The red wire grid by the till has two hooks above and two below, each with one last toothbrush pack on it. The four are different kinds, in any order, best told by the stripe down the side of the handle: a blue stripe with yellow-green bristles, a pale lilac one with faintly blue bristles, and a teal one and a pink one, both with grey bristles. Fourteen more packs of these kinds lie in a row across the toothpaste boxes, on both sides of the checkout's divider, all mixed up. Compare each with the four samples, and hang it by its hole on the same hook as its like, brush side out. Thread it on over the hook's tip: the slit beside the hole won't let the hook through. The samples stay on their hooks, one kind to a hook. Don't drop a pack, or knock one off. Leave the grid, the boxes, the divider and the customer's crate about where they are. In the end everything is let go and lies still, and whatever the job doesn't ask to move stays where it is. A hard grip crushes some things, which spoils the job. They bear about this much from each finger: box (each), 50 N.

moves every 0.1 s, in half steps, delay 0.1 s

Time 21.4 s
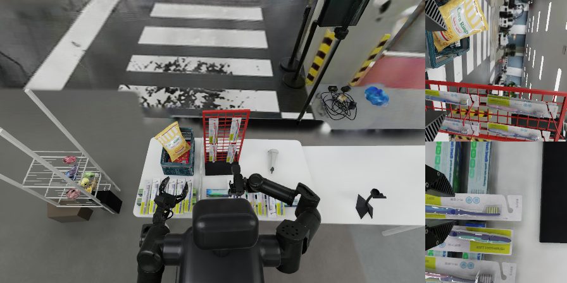C557 R539835363499599511600501506036e610746318 L458787376532502595595494468106e439766229

R504504504
R500500502
hold
hold
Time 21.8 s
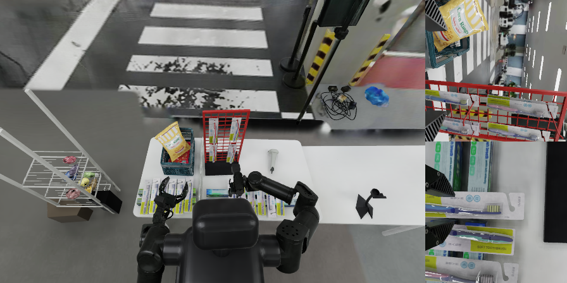C557 R540836364500600509600500505036e608746319 L458787376532502595595494468106e439766229

R500520504
R500540506
R502546502
R502542496
R500526496498500500494
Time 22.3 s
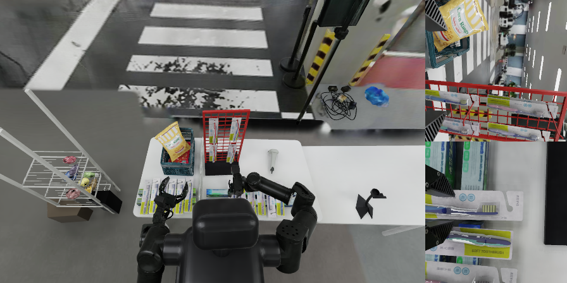C557 R540842365500600510600500505036e606747319 L458787376532502595595494468106e439766229

R500516496498500500494
R500506500500500500488
R500504498500500500488
R500502496498500500488
